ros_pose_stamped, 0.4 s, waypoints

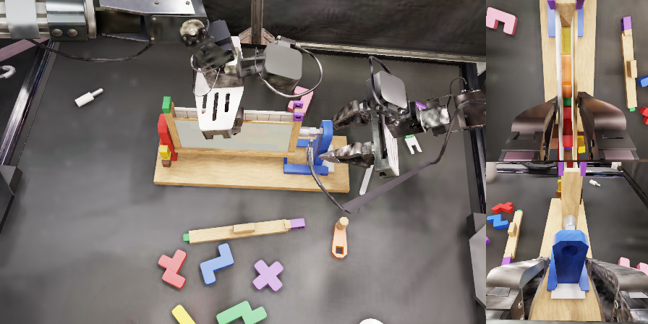R 171 -136 80, -6 86 -50, 100 7 1, 43. L 165 15 132, 0 -17 -99, -100 -5 1, 19. Camera -168 -42 699, 42 5 -90, 11 -99 -1
right_pose: {position: {x: 0.1710, y: -0.1358, z: 0.0804}, orientation: {x: -0.588, y: -0.637, z: -0.343, w: 0.361}}
right_gripper: {position: 0.0435}
left_pose: {position: {x: 0.1652, y: 0.0148, z: 0.1321}, orientation: {x: 0.721, y: -0.688, z: 0.056, w: 0.062}}
left_gripper: {position: 0.0189}

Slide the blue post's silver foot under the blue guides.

right_pose: {position: {x: 0.1743, y: -0.1467, z: 0.0599}, orientation: {x: -0.587, y: -0.630, z: -0.344, w: 0.375}}
right_gripper: {position: 0.0438}
left_pose: {position: {x: 0.1658, y: 0.0154, z: 0.1358}, orientation: {x: 0.721, y: -0.688, z: 0.056, w: 0.062}}
left_gripper: {position: 0.0000}
